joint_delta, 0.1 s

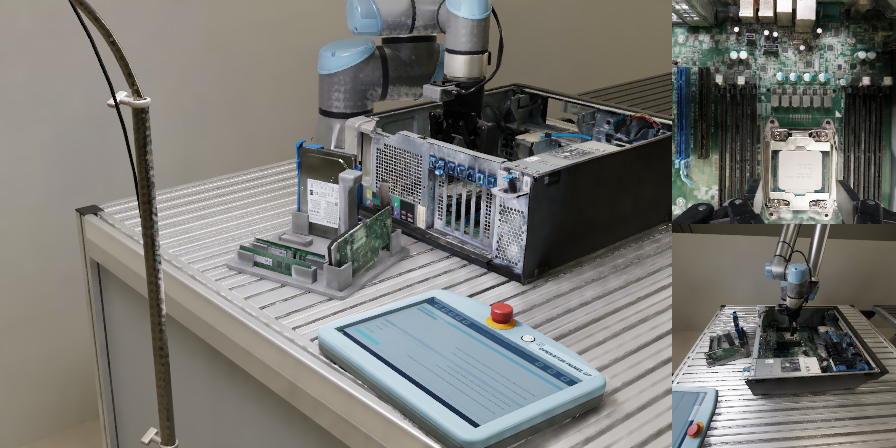R joints 65 -101 143 -133 -90 -116, 337 -10 70, 0 0 -100, -100 -1 0, 62. Camera 1391 -1158 567, -72 59 -37, 63 78 0

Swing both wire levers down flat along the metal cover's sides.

R527442421635499526499
